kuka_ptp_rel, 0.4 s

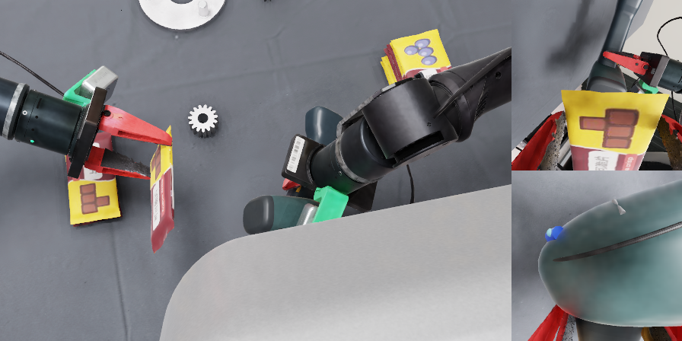R joints 21 151 -49 -28 -77 -48, 317 -46 96, 5 32 -94, 49 82 31, 44. L joints -21 137 -91 -57 63 -16, 375 129 164, -39 -84 -37, 19 -47 86, 66. Camera 156 57 785, 27 -6 -96, -22 -98 0

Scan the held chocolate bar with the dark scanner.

R: PTP_REL {A1 -0.29, A2 1.08, A3 -1.33, A4 0.65, A5 -1.45, A6 -0.26}
R: GRIP(0.0)
L: GRIP(24.6)
